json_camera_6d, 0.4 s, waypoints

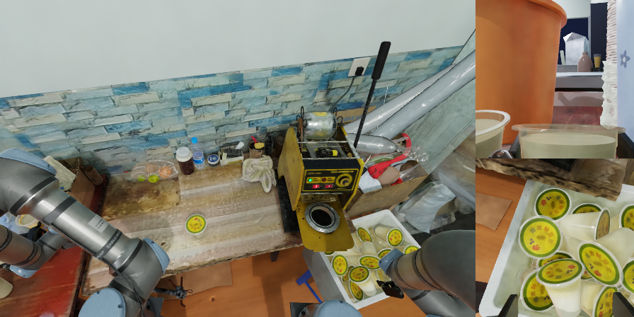R 548 435 814, -22 30 93, 86 -39 33, 88. L -932 385 863, -94 19 -27, -32 -69 64, 82. Camera 988, -2 -67 -74
{"right": {"position": [0.548, 0.435, 0.814], "rotation": [-0.456, -0.874, 0.168, 0.861, -0.386, 0.332], "gripper": 0.088}, "left": {"position": [-0.932, 0.385, 0.863], "rotation": [0.061, -0.693, -0.718, -0.322, -0.695, 0.643], "gripper": 0.082}}

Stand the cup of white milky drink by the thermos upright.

{"right": {"position": [0.548, 0.434, 0.813], "rotation": [-0.457, -0.872, 0.174, 0.862, -0.386, 0.330], "gripper": 0.088}, "left": {"position": [-0.931, 0.385, 0.863], "rotation": [0.058, -0.694, -0.718, -0.322, -0.694, 0.644], "gripper": 0.088}}
